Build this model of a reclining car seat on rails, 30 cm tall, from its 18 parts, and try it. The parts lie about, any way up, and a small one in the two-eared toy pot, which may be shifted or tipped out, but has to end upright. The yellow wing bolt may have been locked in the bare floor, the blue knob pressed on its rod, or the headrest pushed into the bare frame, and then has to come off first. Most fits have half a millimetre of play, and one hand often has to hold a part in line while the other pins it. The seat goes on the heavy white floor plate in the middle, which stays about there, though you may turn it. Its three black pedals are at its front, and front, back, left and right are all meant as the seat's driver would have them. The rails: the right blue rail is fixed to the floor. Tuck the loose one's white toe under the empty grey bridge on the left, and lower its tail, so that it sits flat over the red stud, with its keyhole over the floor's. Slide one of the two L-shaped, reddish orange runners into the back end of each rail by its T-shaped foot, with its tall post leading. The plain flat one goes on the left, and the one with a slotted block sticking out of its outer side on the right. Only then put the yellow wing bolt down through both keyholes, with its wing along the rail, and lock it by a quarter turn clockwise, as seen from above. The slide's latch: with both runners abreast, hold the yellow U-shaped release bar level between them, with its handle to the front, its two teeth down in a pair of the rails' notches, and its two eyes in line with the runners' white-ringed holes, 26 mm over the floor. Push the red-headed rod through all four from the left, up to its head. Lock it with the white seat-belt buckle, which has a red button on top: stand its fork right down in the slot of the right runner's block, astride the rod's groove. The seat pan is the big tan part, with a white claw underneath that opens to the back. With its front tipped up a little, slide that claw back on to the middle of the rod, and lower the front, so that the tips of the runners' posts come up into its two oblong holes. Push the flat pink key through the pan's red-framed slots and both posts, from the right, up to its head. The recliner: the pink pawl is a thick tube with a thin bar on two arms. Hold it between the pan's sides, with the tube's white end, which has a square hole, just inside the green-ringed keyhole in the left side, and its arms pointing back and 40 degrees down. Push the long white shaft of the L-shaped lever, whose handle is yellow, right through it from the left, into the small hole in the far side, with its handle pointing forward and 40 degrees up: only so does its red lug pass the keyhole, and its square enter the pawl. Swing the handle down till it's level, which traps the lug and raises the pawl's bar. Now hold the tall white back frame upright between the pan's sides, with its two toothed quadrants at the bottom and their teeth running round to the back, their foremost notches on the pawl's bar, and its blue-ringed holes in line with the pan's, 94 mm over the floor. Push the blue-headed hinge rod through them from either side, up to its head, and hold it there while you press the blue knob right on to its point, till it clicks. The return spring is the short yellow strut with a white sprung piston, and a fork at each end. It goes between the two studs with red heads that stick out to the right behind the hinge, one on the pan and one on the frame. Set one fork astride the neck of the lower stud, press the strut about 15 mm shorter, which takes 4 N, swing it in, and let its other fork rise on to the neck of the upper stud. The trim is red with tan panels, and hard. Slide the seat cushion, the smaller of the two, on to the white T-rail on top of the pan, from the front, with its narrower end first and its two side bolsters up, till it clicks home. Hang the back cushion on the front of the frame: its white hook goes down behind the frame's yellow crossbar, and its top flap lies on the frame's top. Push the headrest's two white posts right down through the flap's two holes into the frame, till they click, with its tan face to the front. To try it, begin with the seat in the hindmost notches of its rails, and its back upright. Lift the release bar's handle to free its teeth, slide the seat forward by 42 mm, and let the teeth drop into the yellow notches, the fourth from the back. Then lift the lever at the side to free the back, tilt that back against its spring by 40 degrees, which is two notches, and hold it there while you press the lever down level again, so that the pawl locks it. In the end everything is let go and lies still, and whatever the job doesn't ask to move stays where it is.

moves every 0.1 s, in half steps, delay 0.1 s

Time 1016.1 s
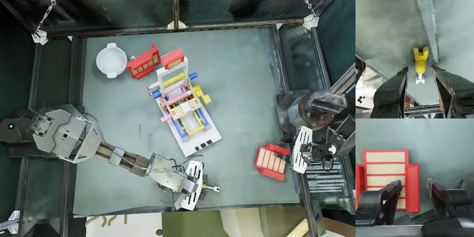C575 R586711280468594513535499594025 L520715246538592494520499598020

R502502504502502498475 L500500502500500500480
R502502502502502498481 L500498502500500500486
R504502504502502498481 L498500502500500500486
R504502504502502498481 L498500502500500500486
R504502502
R504502504
R504502504
R504502504
R504502504
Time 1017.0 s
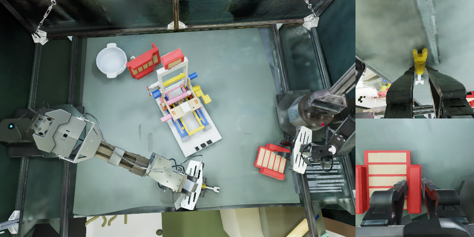C575 R586711280468594513535499594019 L520715246539592493520499598014

R502502504
R504502504
R504502504
R504502504
R502500504
R504502504
R504502504
R504502504
R502492504 L498490500
R502484502 L498482502
R500466500 L494462500
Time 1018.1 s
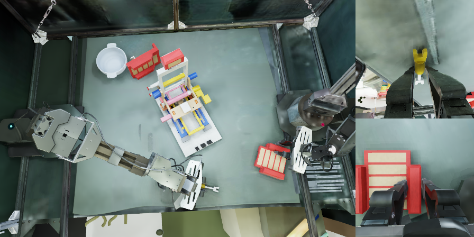C575 R586711281469594515536497593019 L519715247538592494520498598014

R494448494 L494444500
R485438483496504502490 L494432498
R477436479494508502490 L494432500496496496490
R481454479494506502490 L494440504490486495490
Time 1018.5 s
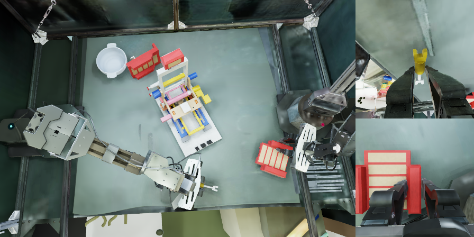C575 R585703282470594517538495592019 L518707248537593494520498598014

R489472483494502502490 L496446506486478495490
R495484484 L497456510482468495490
R495488486 L501460514480464495490
R477474481494504502490 L501464514478462495490
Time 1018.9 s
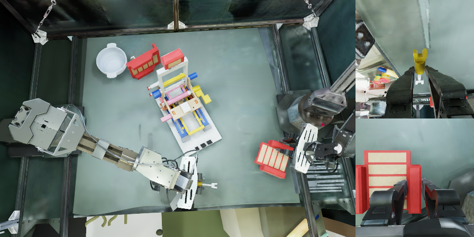C575 R584701282470594518540495592020 L516700249540591493503507600014

R463460476494510502490 L501464516478460495490
R447456475496516502490 L501464516476460495490
R441460476496518502490 L499464514476462495490
R437464480496518502490 L497466516476462495490
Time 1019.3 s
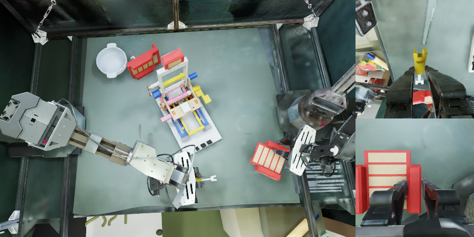C575 R577696280472594520548496588019 L515695253543590491479520596014

R435466484496518504490 L499464516476462495490
R435468488496516504490 L497468516476462495490
R433468490496516504490 L497468516474462494490
R432468494496514504490 L497470514474462496490
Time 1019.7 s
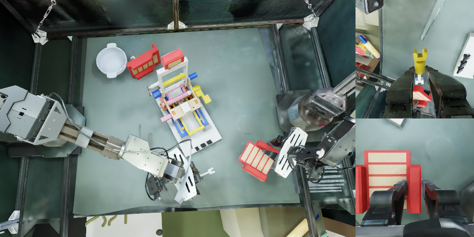C575 R567693279475594523558496581020 L513691256547588490458533585014

R432470498496514504490 L497468516474462496490
R432470502496514504490 L495472516474462496490
R432470506496516504490 L493472516474462496490
R433472510496516504490 L493474516474462496490
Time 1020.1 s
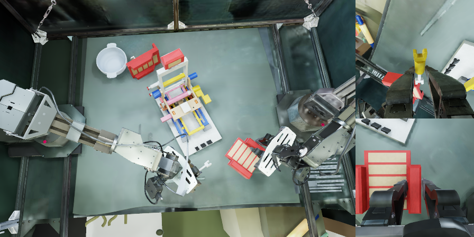C575 R556690282478594525566495575020 L511687260550586488440544567014

R433472512496514506490 L493474518474462496490
R435472516496512506490 L491478519472464494490
R435472518496512506490 L489480519472464494490
R435472520496514506490 L487482521472462496490
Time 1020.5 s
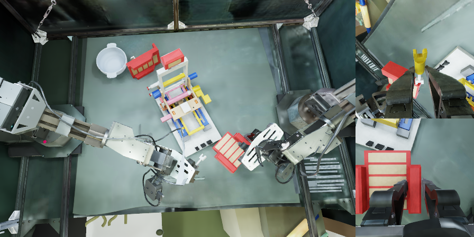C575 R547688286480594527573496568020 L509684263554583487428553544014

R435472522496514506490 L487484521472464496490
R438474526498512506490 L485490523472464496490
R440472528498512506490 L483490523472464496490
R442472530498512506490 L483492523472464496490
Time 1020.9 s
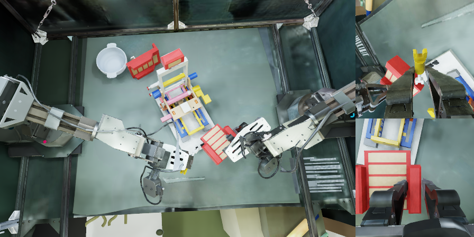C575 R538687292483594529579496561020 L505682268558581487421559518014

R442472534498512508490 L483494521472464496490
R443474539498512508490 L483494521470464496490
R443474539498512506490 L481494521470464496490
R445472541498512506490 L481494521470464496490
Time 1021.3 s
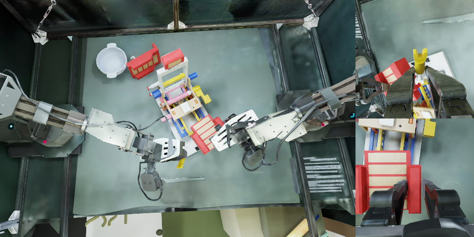C575 R529685299486594530584496554020 L500681272562578486421561490014

R447472541498510508490 L479496521470466498490
R451472543498510508490 L481498519470468496490
R453472543500510508490 L479500521470466496490
R460474532500508508490 L479498519468466496490
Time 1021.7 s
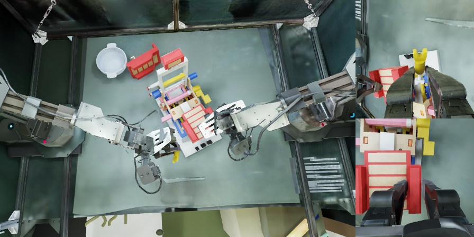C575 R523685308488594531588496547020 L495681276565574486427558464014

R468474524500504508490 L479500519470468498490
R477474511500502508490 L479500519468468494490
R484476501500500508490 L479498519469468490490
R486476497500498508490 L477492521469472482490
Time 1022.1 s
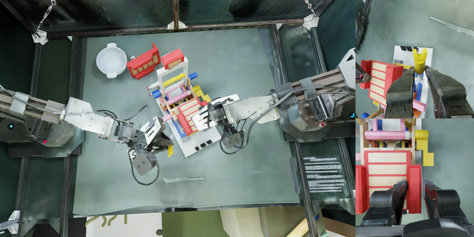C575 R521685311489594531590496544020 L490680280570570486438550439014

R486476495500498508490 L477488521471476478490
R486474495500498508490 L475484520472478474490
R486474495498498508490 L473486520472478474490
R486476495500498506490 L469486520470478474490
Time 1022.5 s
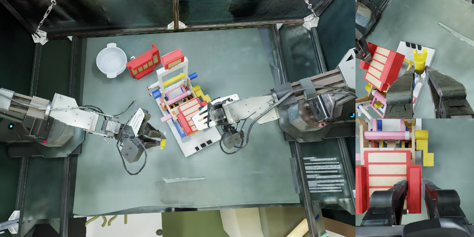C575 R521685311489594531589496544020 L484677284581556485454546424014

R486476495500498508490 L467488522467476476490
R486476497500498508490 L466498532467474482490
R486474497498498508490 L465508540469474486490
R488476495500498508490 L465518550468472492490
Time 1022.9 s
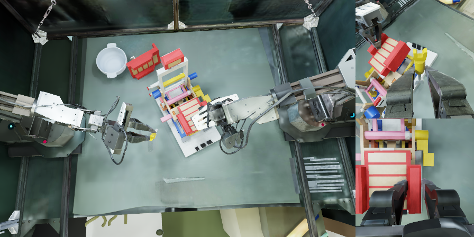C575 R520684311489594531589495544020 L476675289590543489472534410014

R488476497500498508490 L465524554468470496490
R488476495500498508490 L462530556470470500490
R488476495500498508490 L463532554470470500490
R488476495500498508490 L461532550468470498490
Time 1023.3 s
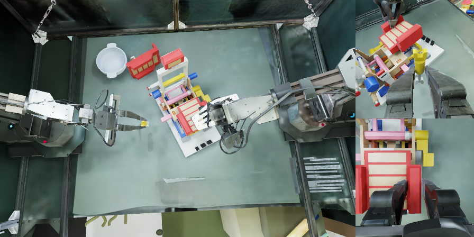C575 R520684311489594531589495544020 L469679299592539498491516402014

R488476493498498508490 L459530550468470496490
R488476495500498508490 L467528554470468496490
R488476495500498508490 L472528558472468498490
R488476495500498508490 L482526565474466498490
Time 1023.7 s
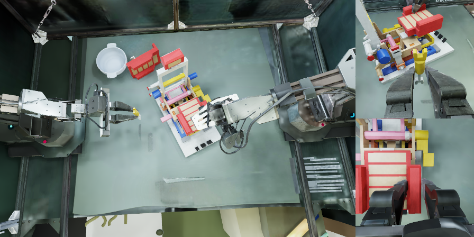C575 R520684311489594531589495544020 L461682308593536509511497401014

R488476495500498508490 L487524573474466498490
R488476495500498508490 L491524574476466499490
R488476493498498508490 L487526575476464499490
R488476495500498508490 L490524565478468499490
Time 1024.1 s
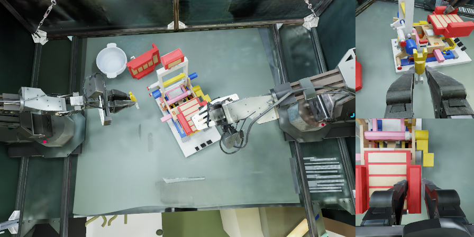C575 R520684311489594531589495544020 L459684322590536524532482407014

R488476495500498508490 L492522560478472499490
R488476495500498508490 L498518538486482499490
R488476495500498508490 L510512529492492500490
R488476495500498508490 L523506521494496500490
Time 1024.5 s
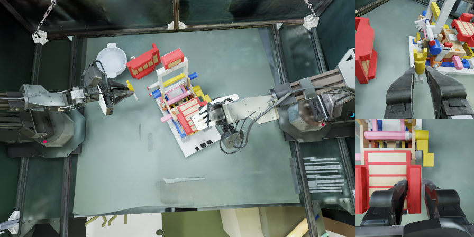C575 R520684311489594531589495544020 L457687329587537532543473414014

R488476495500498508490 L533502524
R488476495500498508490 L537498518
R488476495500498508490 L531498514
R488478495498498508490 L527500512
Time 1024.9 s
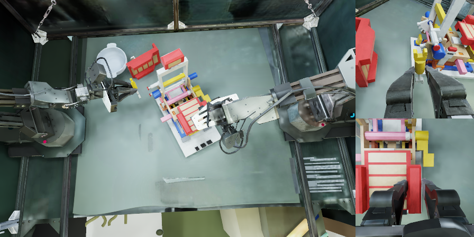C575 R520684311489594532589496545020 L460687332586538533545472415014

R488478495498498508490 L527500514
R490478495500498508490 L529500514
R490478495500498508490 L525500512
R490478495498498506490 L525500512
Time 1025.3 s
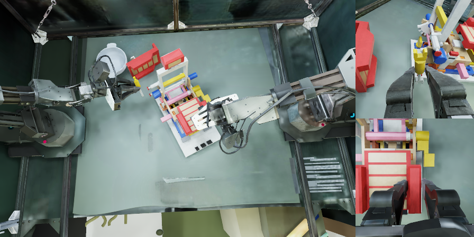C575 R520684311489594531589496545020 L462687333586538533545472415014

R492478498498500506490 L525500512
R492478496500498506490 L521500509
R490480495500498506490 L518500507
R492480498500500506490 L514502505
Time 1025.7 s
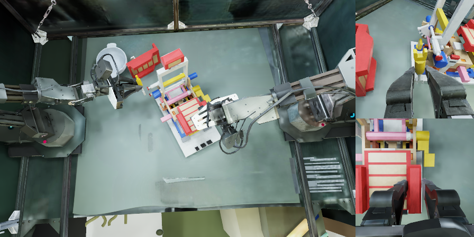C575 R520684311489594531589496545020 L464686334586538533545472415014

R492480498500500506490 L514502505
R492480498500498506490 L512504505
R492480496500498506490 L512502505
R490480495500498508490 L514502505
R490480495500500508490 L514502505
R490480495498498506490 L514502505
R492480496498500506490 L514502505
R492480496498500506490 L514502505
R492480496500498506490 L512504503
R492480496500498506490 L514502505
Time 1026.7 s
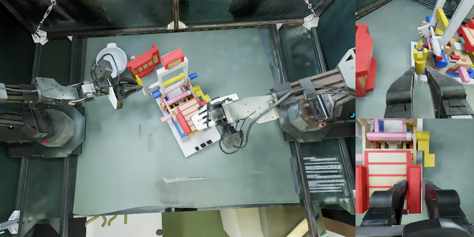C575 R520684311489594531589496545020 L464687334586538533545472415014

R492480496500500506490 L510500505
R492480496500500506490 L508500502
R492482498500500506490 L508500502
R492480498498500506490 L508500502
R492480498498498506490 L508500502
R490480495500498508490 L508500502
R490480497500498508490 L508500502
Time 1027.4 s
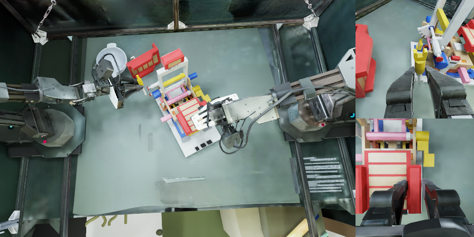C575 R520684311489594531589496545020 L465687334586538533545472415014

R492480496500498506490 L506500502
R492480496498500506490 L504500500
R494480496498500506490
R494482496500498506490
R492482496500498506490
R492480496500498506490
R492480496500500506490
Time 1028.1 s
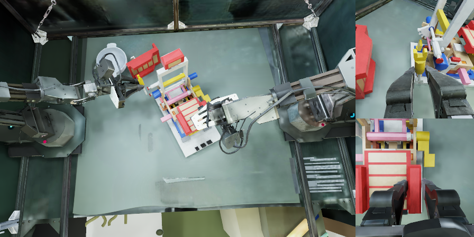C575 R520684311488594531589496545020 L465687335586538533545472415014

R492480496498500506490
R492482496500498506490
R492482496500500506490
R492480496500500506490 L504500502
R492480498498500506490 L510502503
R492482498498500506490 L512504503
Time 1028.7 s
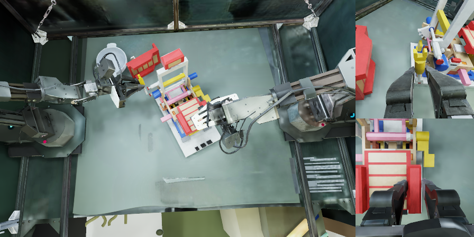C575 R520684311489594532589496545020 L466687335586538533545472415014

R490480495498498508490 L514504503502502498490
R492480496500498508490 L514504503
R492480496500498506490 L516504501
R492480496500500506490 L512504499
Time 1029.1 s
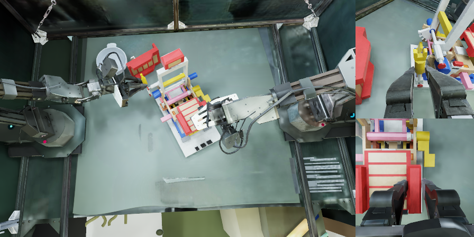C575 R520684311488594531589496545020 L468688336587537533545471415014

R492480498500500506490 L508508497
R494482498500498506490 L504508496
R492480496500498506490 L504506494
R492480496498500506490 L502504496
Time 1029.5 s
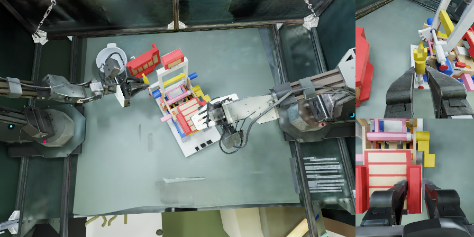C575 R520684311488594531589496545020 L469689336587537533545471415014

R492480496498500508490 L502502494
R492482498500500506490 L500502496
R492480496500498506490 L502500496
R492480496500498506490 L500500494
R492482496500498506490 L500500494
R492482496500500506490 L500500494
R492480496498500506490 L500500494
R492480498498500506490 L500498494
R492482498500498506490 L500500496
R492480496500498506490 L500500496
R492482498500500506490 L500500496
R492482496500500506490
R492482496500500506490 L500500494
R492482498500500506490
R492480498498498506490 L500500496
R492482498498500506490 L500500494
R492482498500500506490 L499502492
R492480496500498506490 L499504490
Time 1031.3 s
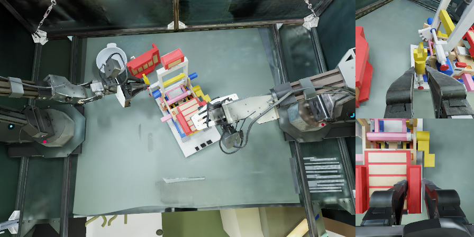C575 R520684311489594531589496545020 L469689336587537533545471415014

R492482496500498506490 L501502488
R492482498500500506490 L499504490
R492482496500500506490 L497506492
R492480496500498506490 L496506494
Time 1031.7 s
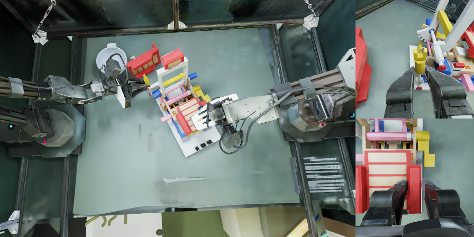C575 R520684311489594531589496545020 L470689336587536533544471415014

R492480496498498506490 L496506494
R492482496498498506490 L497506492
R492482498500500506490 L496506494
R492480496500498506490 L495506492
R492480496500498506490 L494506494
R492482498500500506490 L496506494
R492482496500500506490 L497506492
R492482496500498506490 L496506494
R492482496500498506490 L496506494
R492482498498500506490 L495506492
R492482498498500506490 L494506494
R492482498500498506490 L496506494
R492480496500498506490 L496504494
R492482498500500506490 L496504494
R492482496500498506490 L496504494
R492482496500498506490 L496506494
R492482496498500506490 L496504494
R492482496498500506490 L495506492
R492482496500500506490 L495506492
R492482498500500506490 L493510492
R492482496500498506490 L491510491
R492480496500498508490 L491510491
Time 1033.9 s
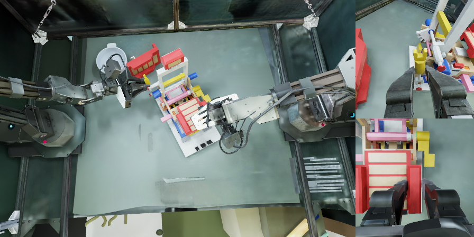C575 R520684311489594531589496545020 L470689336587536533544471415014

R492480496500498506490 L491510491
R492480498498500506490 L490510493
R494482498498500506490 L493510492
R494480498500500506490 L492510494
R494482496500498506490 L492510494
R492482496498498506490 L492510494
R492480496498500506490 L492510494
R494482496500498506490 L492510494
R492482496500498506490 L492510494
R492482496500500506490 L492510494
R494482498500500506490 L492510494
R492482496500498506490 L492510494
R494482498500500506490 L494508494
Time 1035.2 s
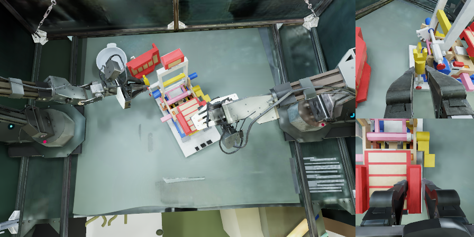C575 R520684311488594531589496545020 L470689335587536533544471415014

R494482496498498506490 L494506496
R492480496498498506490 L494506496
R494482498500500506490 L494508496
R492480498500500506490 L494506496
R492482496500498506490 L494506498
R492480496500498506490 L494506496
R492480496500498506490 L494506496
R492482496500500506490 L494506496
R492480496500500506490 L494506496
R492480496498498506490 L494506498
R492482498498500506490 L496504498
R492482498500500506490 L496502498
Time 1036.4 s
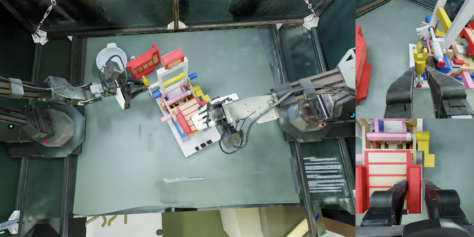C575 R520684311489594531589496545020 L469690335587536533544472415014

R492480496500498506490 L498502498
R492480498500498508490 L498502498
R492482496500498506490
R492482496500500506490
R494482496498500506490
R492480498498500506490
R492480498500498506490 L500502498
R492482496500498506490
R492482496500498506490 L502502500
R492482496500500506490 L502506500
R492482496500500506490 L502502502
R492482496500498506490
R492482496498498506490
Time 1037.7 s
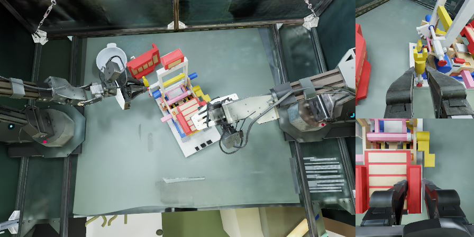C575 R520684311489594531589496545020 L469690335587537532544472414014

R492482496498498506490
R492480496500500506490
R492480498500500506490
R492480496500500506490
R492482498500498506490
R492480496500498506490
R492482498498500506490
R492482498498500506490
R492482496500500506490
R492482496500498506490
R492482496500498506490
R492482496498500506490
R492482496498500508490 L502504500
R492480496500498508490 L504506498
R492482496500498506490 L504508498
R494482496 L502508498
R494482496 L502512496
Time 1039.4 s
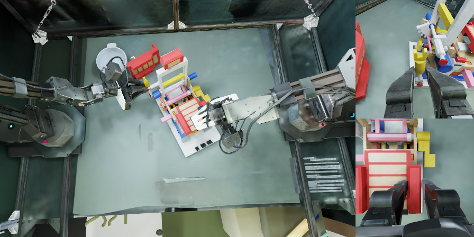C575 R520684311488594531589496545020 L469692335587537532544472415014

R494482496 L502510496
R494482496498500506490 L502510496
R494482498498500506490 L500512494
R496486498 L500514492
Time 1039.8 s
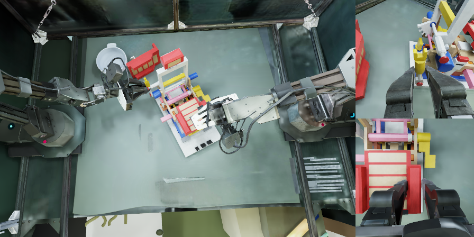C575 R519683311488594531589497545020 L470693335587536533544471415014

R496486498 L500514492
R496488498 L499510492
R496488498 L499508492
R496488500 L498504494
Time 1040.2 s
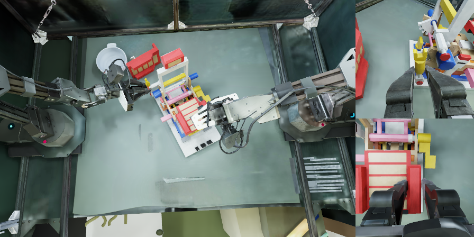C575 R519683311487594531589497545020 L470694335587536533544471415014

R496488500 L496504494
R496490498 L496504494
R498494498 L496504494
R498496498 L498502494
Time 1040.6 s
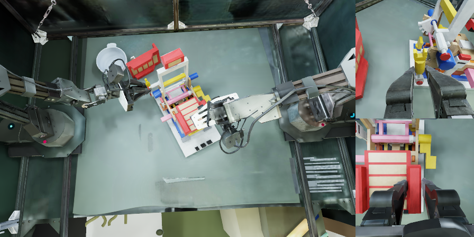C575 R519682311486594531589499545020 L470694335587536533544471415014

L496504494
R498496498 L496504494
R498496498 L496504494
R498496500 L496506494
R498496498 L496504494
R498496500 L498504494
L498504494
R498496500 L498504494
L496504494
L496504494
R498496498 L496504494
L496504494
L496504494
L498502494
L496504494
L498504494
L496504494
L496504494
L498506494
L498510494
L499514492500502504490
L499514490
L499512490504502506490
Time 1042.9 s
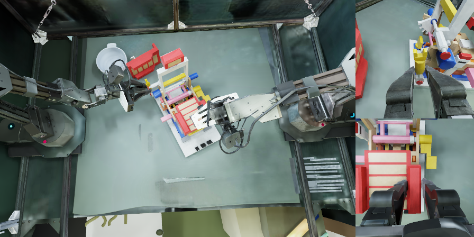C575 R519682311486594531589499545020 L471695334587536533544472415014

L499510488509504509490
L501506490511502509490
L499508490511502511490
L501506490511500509490
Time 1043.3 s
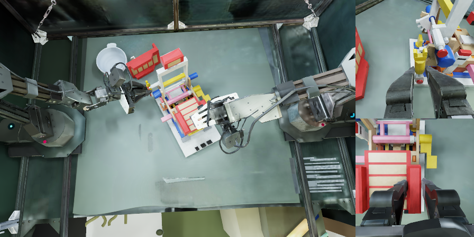C575 R519682311486594531589499545020 L471696333586538535544480413014

L500504492511500509490
L500504492511500509490
L500504494511500509490
L500504494511500509490
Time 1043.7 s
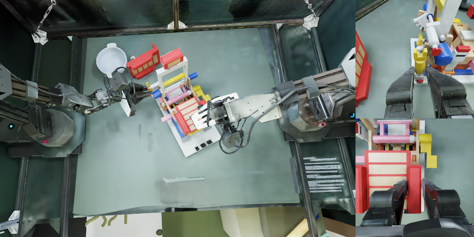C575 R519681311486594531589499545020 L471696333584538538545490411014

L500504494511500509490
L500506494511500509490
L500504494511500509490
L500506492509500509490
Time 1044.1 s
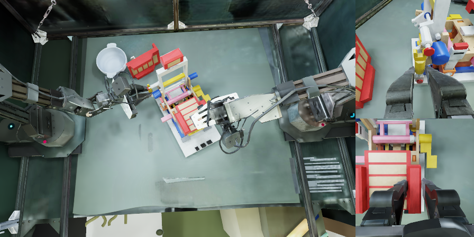C575 R519681311486594531589499545020 L471696332582538541545500411014

L500506494509500509490
L500506494508500506490
L500506494508500506490
L500506496
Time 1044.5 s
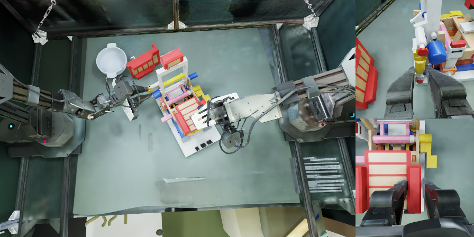C575 R519681311486594531589499545020 L472695331581539544545507411014

L500506496
L500506498
L500506498
L498504498
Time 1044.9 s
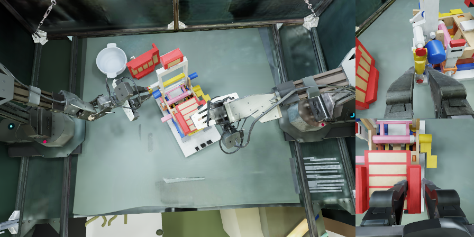C575 R519681311486594531589499545020 L472696331581539545545508411014

L498504498
L498506498
L500504496
L500504496
L498504496
L498506498
L498504498
L498506498
L498506498
L498504498
L498504498
L498500498
L498498498
L500494498
L500496498
L500494498
